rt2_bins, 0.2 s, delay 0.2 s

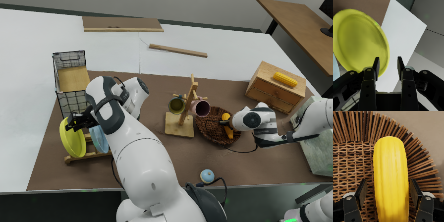R 516 -94 36, 56 -18 -81, -15 -98 12, 66. L 331 693 228, -2 72 -69, -36 64 68, 34. Camera -212 522 966, 64 -21 -74, -11 -98 18

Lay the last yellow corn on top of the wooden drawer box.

0 128 128 128 128 128 128 61 127 127 128 127 127 127 156
